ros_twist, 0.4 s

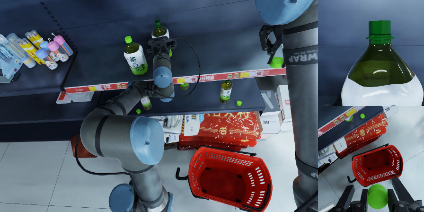R 499 -98 277, -1 0 -100, -18 -98 0, 31. L 736 388 110, 91 41 -10, 41 -91 -1, 85. Camera 71 0 674, 42 35 -83, 38 -91 -19

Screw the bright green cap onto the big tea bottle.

right_twist: {linear: {x: 0.000, y: 0.000, z: 0.000}, angular: {x: 0.00, y: 0.00, z: 0.00}}
right_gripper: {position: 0.000}
left_twist: {linear: {x: -0.001, y: -0.001, z: 0.029}, angular: {x: 0.00, y: 0.00, z: 0.00}}
left_gripper: {position: 0.046}
